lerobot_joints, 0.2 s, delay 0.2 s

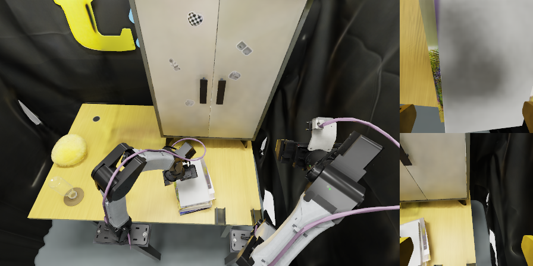R joints -41 58 102 -86 -33 -25, 188 -305 619, 83 -1 -56, -1 -100 0, 94. L joints -38 105 53 -29 2 -56, 250 57 183, 10 -12 -99, 29 -95 14, 94. Camera -140 -31 1123, 57 2 -82, 5 -100 2
{"right_j1.pos": -41.1, "right_j2.pos": 57.8, "right_j3.pos": 102.2, "right_j4.pos": -86.0, "right_j5.pos": -32.5, "right_j6.pos": -25.5, "right_grip.pos": 100, "left_j1.pos": -38.1, "left_j2.pos": 105.3, "left_j3.pos": 52.7, "left_j4.pos": -28.6, "left_j5.pos": 1.6, "left_j6.pos": -55.6, "left_grip.pos": 100}

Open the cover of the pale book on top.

{"right_j1.pos": -41.1, "right_j2.pos": 57.8, "right_j3.pos": 102.2, "right_j4.pos": -86.0, "right_j5.pos": -32.5, "right_j6.pos": -25.5, "right_grip.pos": 100, "left_j1.pos": -35.8, "left_j2.pos": 112.2, "left_j3.pos": 52.2, "left_j4.pos": -21.8, "left_j5.pos": 7.8, "left_j6.pos": -51.3, "left_grip.pos": 100}
